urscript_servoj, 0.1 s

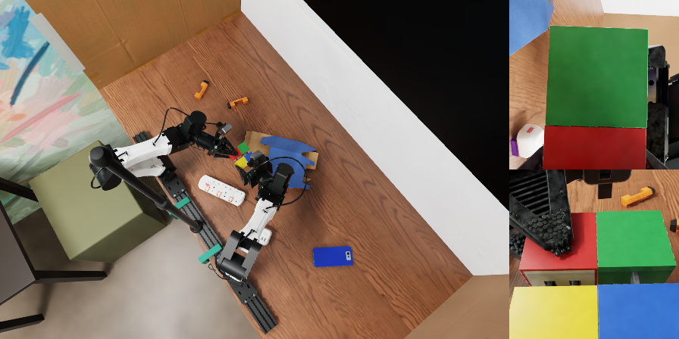R joints 27 93 56 -1 -62 -28, 276 58 202, -7 95 -31, 99 3 -13, 72. L joints -1 51 24 1 56 -69, 252 109 213, 50 -83 -26, 15 -21 97, 36. Camera 56 -272 1349, 19 24 -95, 81 -59 1
servoj([0.4732, 1.6307, 0.9831, -0.0229, -1.0800, -0.4842]) # right
rq_move(62) # right
servoj([-0.0131, 0.8955, 0.4242, 0.0190, 0.9701, -1.2116]) # left
rq_move(159) # left

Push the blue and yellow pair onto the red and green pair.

servoj([0.4975, 1.6195, 0.9853, 0.0072, -1.0627, -0.4534]) # right
rq_move(171) # right
servoj([-0.0256, 0.8977, 0.4288, 0.0020, 0.9912, -1.2060]) # left
rq_move(255) # left
